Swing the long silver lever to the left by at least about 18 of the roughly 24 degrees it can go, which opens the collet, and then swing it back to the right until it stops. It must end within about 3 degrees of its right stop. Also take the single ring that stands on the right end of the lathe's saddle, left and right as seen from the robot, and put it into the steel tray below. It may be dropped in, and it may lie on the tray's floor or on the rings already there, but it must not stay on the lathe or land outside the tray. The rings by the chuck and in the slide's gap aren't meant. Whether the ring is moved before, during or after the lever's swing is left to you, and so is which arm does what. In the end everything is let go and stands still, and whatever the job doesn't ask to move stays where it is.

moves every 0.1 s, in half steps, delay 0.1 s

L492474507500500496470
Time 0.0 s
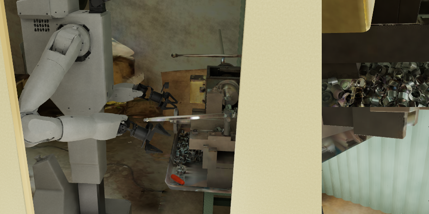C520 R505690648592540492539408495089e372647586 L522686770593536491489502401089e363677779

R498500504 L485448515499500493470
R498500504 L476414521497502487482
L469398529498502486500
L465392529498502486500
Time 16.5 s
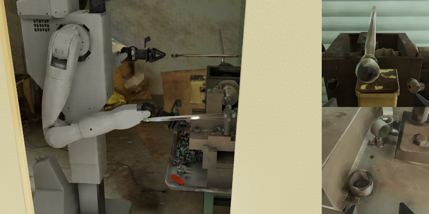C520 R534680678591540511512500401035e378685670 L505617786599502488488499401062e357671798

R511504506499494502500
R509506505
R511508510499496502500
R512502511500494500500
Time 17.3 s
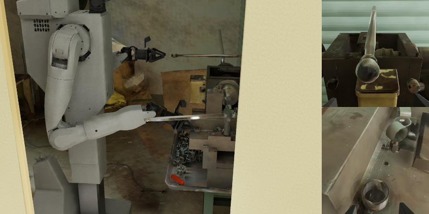C520 R538682681589542517519499402035e384686665 L505617786599502488488499401062e357671798

hold
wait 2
R504504505
R508508506
R516508508502500501500
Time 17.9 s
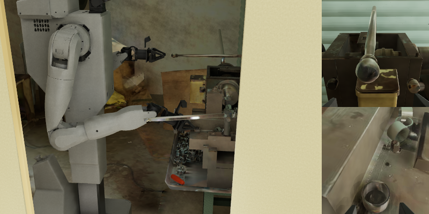C520 R538683682589542517519499402035e385686664 L505617786599502488488499401062e357671798

R520506506
R521504504
R512500504
R510500503
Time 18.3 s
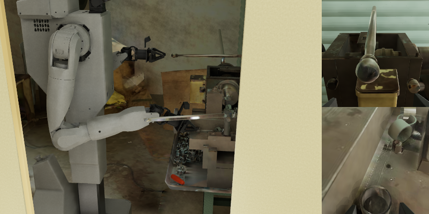C520 R541685682588543517519499402035e388686664 L505617786599502488488499401062e357671798

R512500502
R518502500
R518500500
R511498501503500499465
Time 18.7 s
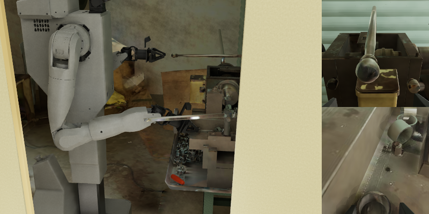C520 R543686682588544517519499402035e389686665 L505617786599502488488499401062e357671798

R505496503503500499465
R502496501501500498473e501500494
R502496501501500498473e502500492
R501496498500500500473
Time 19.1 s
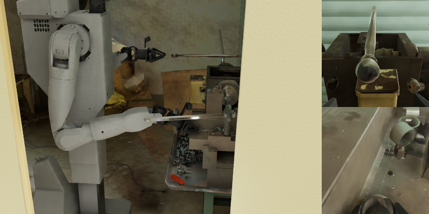C520 R544686683588543518520501402027e390687665 L505617786599502488488499401062e357671798

R502496496
hold
hold
hold
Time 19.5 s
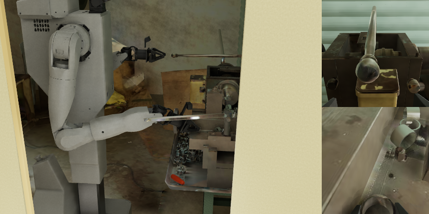C520 R544685683588543518520501402027e390687664 L505617786599502488488499401062e357671798

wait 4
R489484499501502498490
R478466495499504497490
R451472486499510497490
R431492480500514500490
R430514484501512503490
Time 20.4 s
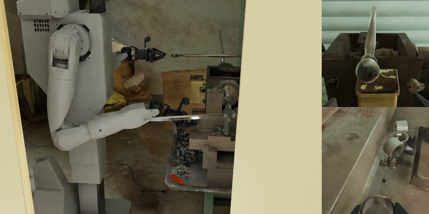C520 R540679681590540514516500401027e387686665 L505617786599502488488499401062e357671798

R435530487502512501490
R438540481500512500490
R450536483500510500490e436486501
R470552493e457490491
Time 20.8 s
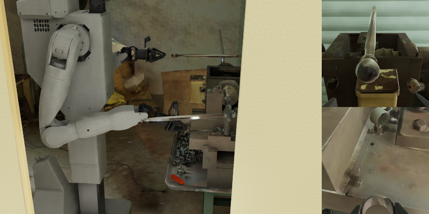C520 R528684677591541506507500400027e373684668 L505617786599502488488499401062e357671798

R488568498
R497566496
R496572498
R496576500
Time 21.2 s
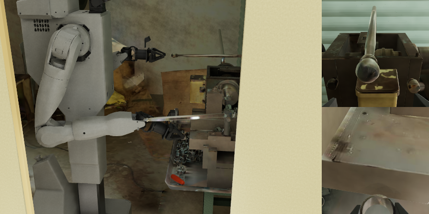C520 R526694676591540505505500400027e368683667 L505617786599502488488499401062e357671798

R496570500
R494572499
R496574500
R497566501
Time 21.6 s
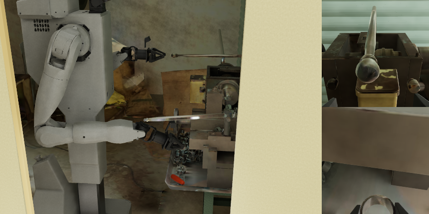C520 R526708676591540505505500400027e368683667 L505617786599502488488499401062e357671798

R507570499
R516564499
R522556500
R517528502
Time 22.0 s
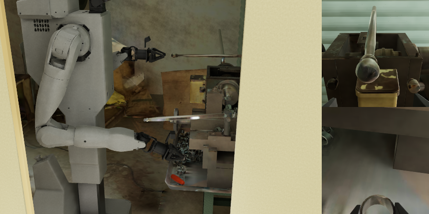C520 R527722675591542505505500400027e370683667 L505617786599502488488499401062e357671798

R519518503e521504490
R523516503e523506490
R526518498
R522514498
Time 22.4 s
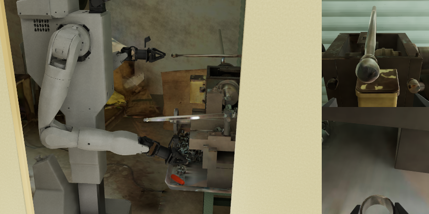C520 R530726675591542505505500400027e374684666 L505617786599502488488499401062e357671798

R515512501
R512510502
R512510502
R512510502
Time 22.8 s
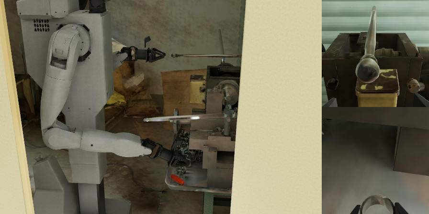C520 R533729674591542505505499400027e377685665 L505617786599502488488499401062e357671798

R512510502
R511504501
R505502503
R503500504
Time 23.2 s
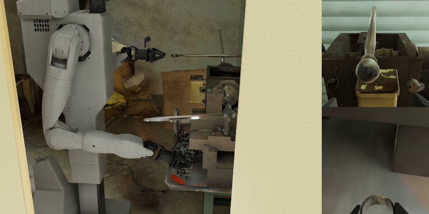C520 R535731674591542504505499400027e379685665 L505617786599502488488499401062e357671798

hold
hold
R500498504
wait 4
R497500501500500500528
R497500501500500500528
R489490499500500500525
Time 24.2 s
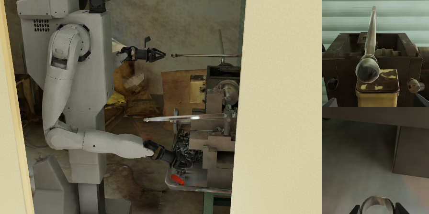C520 R536730674591541504505499400038e379685666 L505617786599502488488499401062e357671798

R482482500500500500506
R454454498
R425440497
R409426498
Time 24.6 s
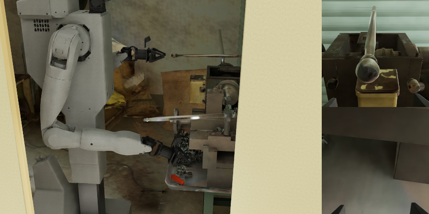C520 R532722675592539505506500400053e375684666 L505617786599502488488499401062e357671798

R405426496
R439456496
R473486495
R496508495
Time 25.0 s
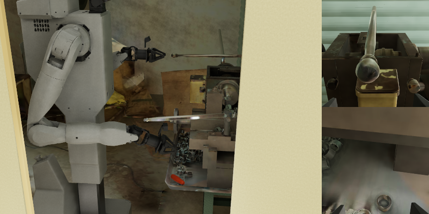C520 R517710676592540506506501400053e360680665 L505617786599502488488499401062e357671798

R501502494
R501502494
R500502496
hold
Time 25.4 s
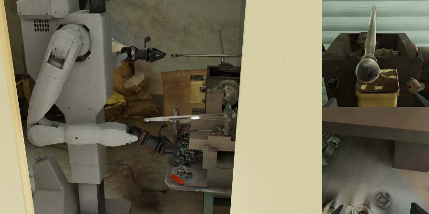C520 R517711676591540506506501400053e360680664 L505617786599502488488499401062e357671798

hold
hold
hold
hold
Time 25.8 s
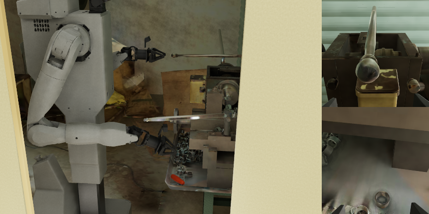C520 R517711675591541506506501400053e360680664 L505617786599502488488499401062e357671798

hold
hold
hold
hold
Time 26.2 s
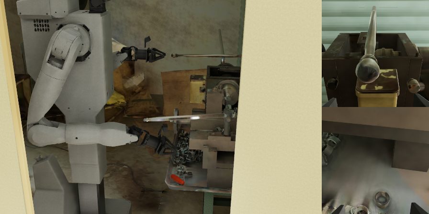C520 R517711675591541506506500400053e360680664 L505617786599502488488499401062e357671798

hold
hold
hold
hold
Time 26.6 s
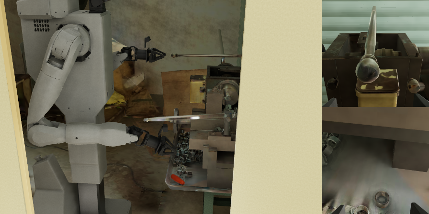C520 R517711675591541506506500400053e360680664 L505617786599502488488499401062e357671798

done
